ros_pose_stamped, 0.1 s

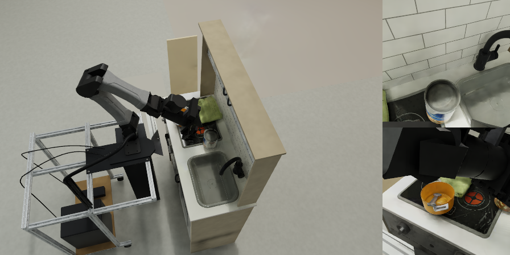R 299 -112 96, 80 -31 -51, -36 -93 0, 74. Camera 103 -773 1135, 14 55 -82, 97 -23 0
pose: {position: {x: 0.2990, y: -0.1121, z: 0.0963}, orientation: {x: 0.854, y: -0.161, z: 0.487, w: 0.092}}
gripper: {position: 0.0740}

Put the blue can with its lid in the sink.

pose: {position: {x: 0.2922, y: -0.1087, z: 0.0789}, orientation: {x: 0.866, y: -0.155, z: 0.468, w: 0.087}}
